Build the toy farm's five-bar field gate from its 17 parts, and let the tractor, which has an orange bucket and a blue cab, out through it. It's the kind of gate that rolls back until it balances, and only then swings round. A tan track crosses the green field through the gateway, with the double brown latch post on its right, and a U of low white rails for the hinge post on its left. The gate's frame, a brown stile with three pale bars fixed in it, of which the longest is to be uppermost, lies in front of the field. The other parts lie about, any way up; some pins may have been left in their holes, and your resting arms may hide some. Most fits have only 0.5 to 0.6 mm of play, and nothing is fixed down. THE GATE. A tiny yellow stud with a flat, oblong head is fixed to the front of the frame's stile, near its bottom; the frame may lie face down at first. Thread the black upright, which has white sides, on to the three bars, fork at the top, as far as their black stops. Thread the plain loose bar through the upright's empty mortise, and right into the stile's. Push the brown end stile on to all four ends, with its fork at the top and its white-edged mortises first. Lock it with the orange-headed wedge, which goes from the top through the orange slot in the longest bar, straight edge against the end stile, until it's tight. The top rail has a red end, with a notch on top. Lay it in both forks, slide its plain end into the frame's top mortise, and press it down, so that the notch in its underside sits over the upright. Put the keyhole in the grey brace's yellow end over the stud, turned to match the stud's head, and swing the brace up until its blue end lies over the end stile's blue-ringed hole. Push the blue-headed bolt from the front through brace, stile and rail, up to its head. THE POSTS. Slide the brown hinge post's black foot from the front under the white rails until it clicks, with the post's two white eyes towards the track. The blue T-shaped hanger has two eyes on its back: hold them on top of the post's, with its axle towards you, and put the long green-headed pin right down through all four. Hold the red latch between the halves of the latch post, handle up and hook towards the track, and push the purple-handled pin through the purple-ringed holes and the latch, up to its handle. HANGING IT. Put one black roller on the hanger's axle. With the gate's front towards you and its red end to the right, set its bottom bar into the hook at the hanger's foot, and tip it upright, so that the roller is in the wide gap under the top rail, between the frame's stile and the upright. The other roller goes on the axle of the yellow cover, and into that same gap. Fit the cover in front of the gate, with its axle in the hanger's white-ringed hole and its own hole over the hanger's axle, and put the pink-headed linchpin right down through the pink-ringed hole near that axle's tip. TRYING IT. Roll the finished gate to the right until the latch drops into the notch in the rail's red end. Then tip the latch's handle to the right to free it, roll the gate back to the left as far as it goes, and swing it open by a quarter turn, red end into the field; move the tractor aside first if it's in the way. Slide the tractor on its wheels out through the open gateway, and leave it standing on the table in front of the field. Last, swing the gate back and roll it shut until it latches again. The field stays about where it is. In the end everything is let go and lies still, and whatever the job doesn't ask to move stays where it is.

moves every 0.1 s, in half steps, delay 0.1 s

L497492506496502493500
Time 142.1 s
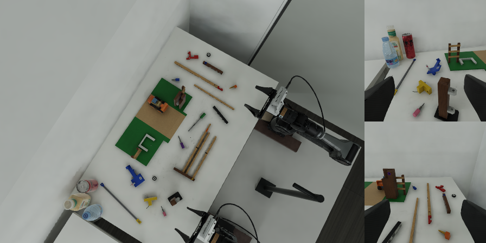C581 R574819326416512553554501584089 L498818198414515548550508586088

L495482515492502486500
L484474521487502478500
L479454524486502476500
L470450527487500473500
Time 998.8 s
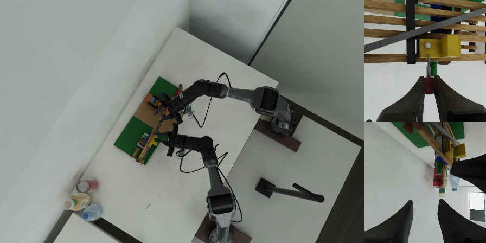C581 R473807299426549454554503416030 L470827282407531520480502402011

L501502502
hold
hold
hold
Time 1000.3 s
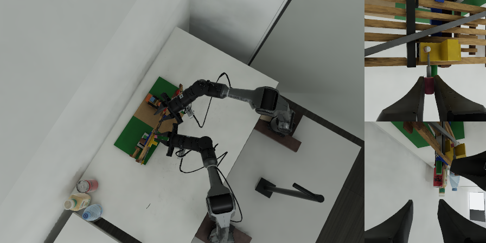C581 R473807299426549454554503416030 L469829282407532520480502402011

L500498504
hold
hold
hold
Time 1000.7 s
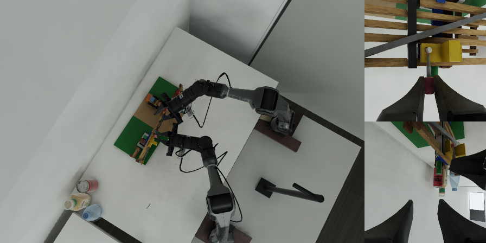C581 R473807299426549454554503416030 L469829283407532520480503402011

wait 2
L499498503
L499500503
L500504500
L500506500
L500508500
L501508497
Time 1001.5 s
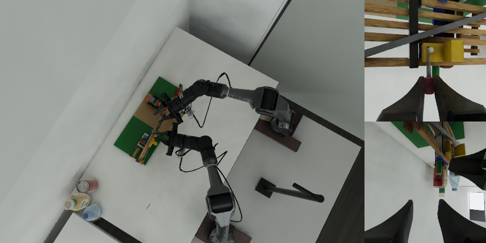C581 R473807299426549454554503416030 L469829283407532520480503402011

L501506497
L501504497
L501506497
L501506497
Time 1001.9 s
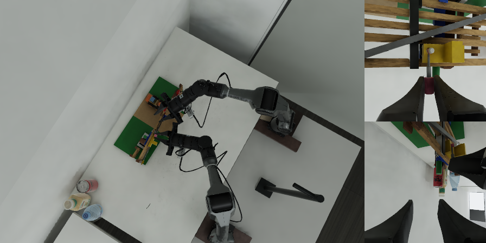C581 R473807299426549454554503416030 L469829284407532520480503402011

L500506496
L501504497
L501504497
L501504497
L501504497
L501504497
L501504497
L499504498
L500500496
L500496496
L501498497
L501498497
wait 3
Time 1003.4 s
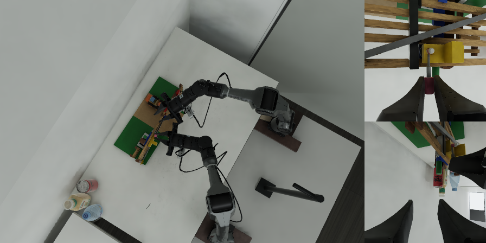C581 R473807299426549454554503416030 L469829283407532520480503402011

hold
hold
hold
hold
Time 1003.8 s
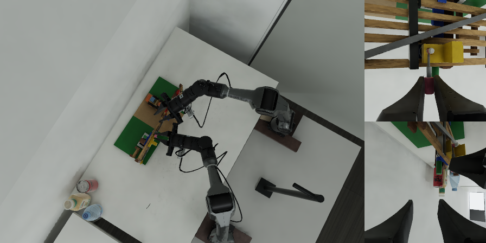C581 R473807299426549454554503416030 L469829283407532520480502402011

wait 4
L500494500
L500492500
L500492500
L500492500
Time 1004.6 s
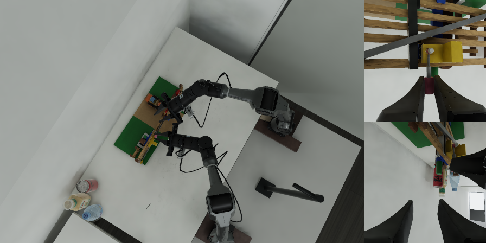C581 R473807299426549454554503416030 L469829283407532520480502402011

L500494500
L499494503
L499494503
L499496503
L499496503
L498496501
L501496502
L501496502
hold
L498500501
L498504501
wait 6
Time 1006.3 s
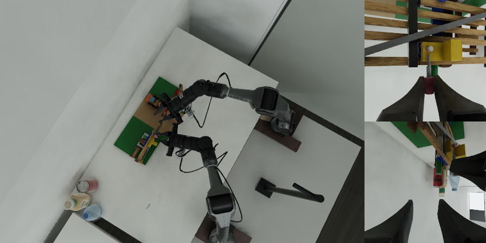C581 R473807299426549454554503416030 L469828283407532520480503402011

L500504500
L500504500
L500504500
L500504500
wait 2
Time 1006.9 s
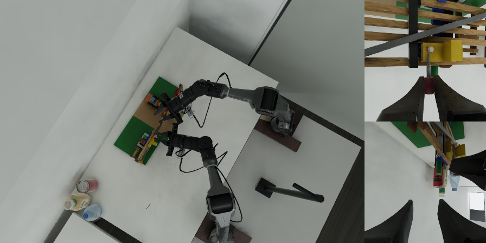C581 R473807299426549454554503416030 L469829283407532520480503402011

hold
hold
L501502497
L500502496
L500502496
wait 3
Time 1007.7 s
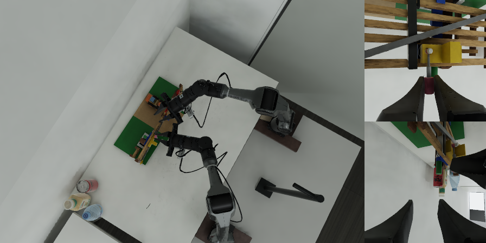C581 R473807299426549454554503416030 L469829283407532520480503402011

L499500498
L499502498
L499504498
L499506498
L499506498
L499508498
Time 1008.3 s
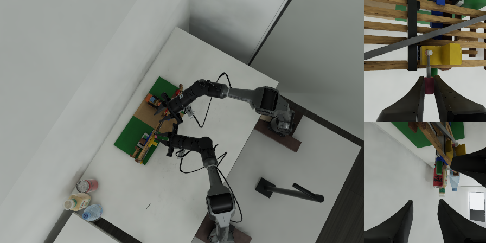C581 R473807299426549454554503416030 L469830282407532520480503402011

L499508498
L499510498
L499510498
L499510498
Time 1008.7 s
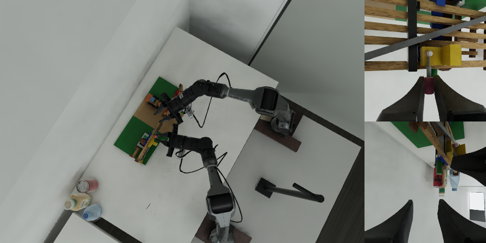C581 R473807299426549454554503416030 L469830282407532521479503402011

L499508498
L499508498
L499506498
L499504498
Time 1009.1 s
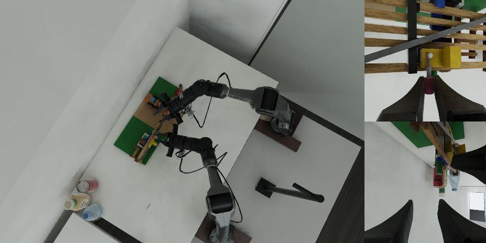C581 R473807299426549454554503416030 L469831282407532520480503402011

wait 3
L500502500
L500506500
L500508500
L500508500
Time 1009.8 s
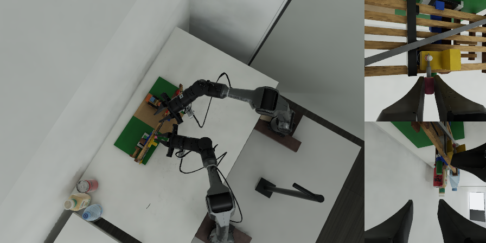C581 R473807299426549454554503416030 L469832282407532520480503402011

L500508500
L500508500
L500506500
hold
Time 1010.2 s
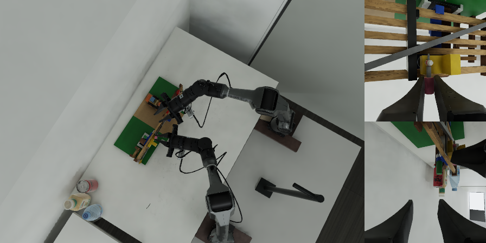C581 R473807299426549454554503416030 L469833282407532520480503402011

hold
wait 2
L500500500500500500514
L500500500500500500511
L500500500500500500508
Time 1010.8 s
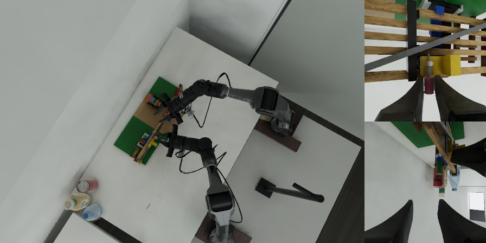C581 R473807299426549454554503416030 L469833282407532520480503402017

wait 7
L513490499
L524480497
L532472495
L539466491
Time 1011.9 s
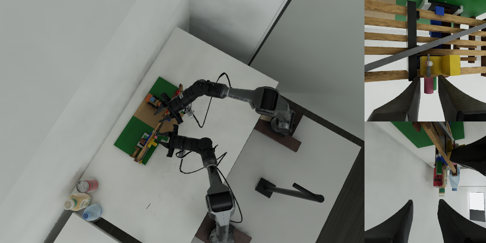C581 R473807299426549454554503416030 L470833282408532520479503402021

R506492494506494499500 L534458480502494499500
R511484487511490496500 L529456471502488496500
R516490484522484494500 L507466461504482491500
R519498484531482493500 L490480455505478485500
